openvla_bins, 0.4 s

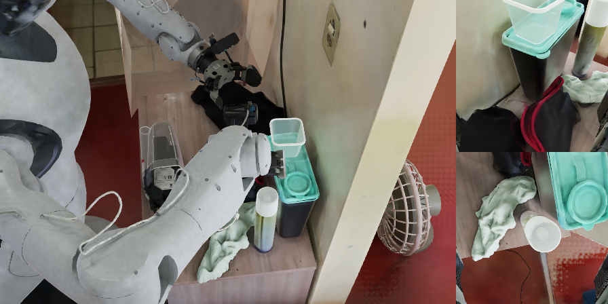R 59 32 1174, 16 10 98, 99 -7 -16, 120. L 37 -145 1382, 67 64 -38, -74 53 -42, 119. Camera 1257, 0 -62 -79

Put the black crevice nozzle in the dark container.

124 129 125 128 130 130 255 128 128 128 128 128 128 254
